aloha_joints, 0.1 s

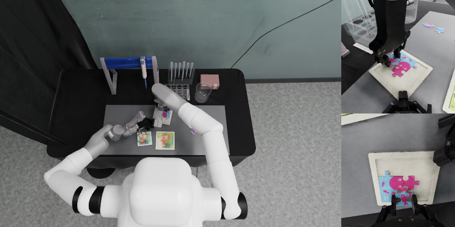R joints 81 -6 -108 -36 -13 -32 64, 516 24 25, 10 -2 -100, 15 99 -1, 28. L joints -27 49 61 -90 -40 3 -14, 442 88 17, 53 -71 -47, -80 -60 0, 0. Camera 19 -30 1186, 38 1 -93, 4 -100 1
[-0.474, 0.860, 1.067, -1.567, -0.694, 0.049, -0.246, 0.00, 1.410, -0.105, -1.881, -0.628, -0.226, -0.564, 1.114, 0.41]

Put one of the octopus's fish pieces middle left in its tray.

[-0.474, 0.860, 1.067, -1.567, -0.694, 0.049, -0.246, 0.00, 1.402, -0.126, -1.885, -0.597, -0.230, -0.573, 1.110, 0.32]
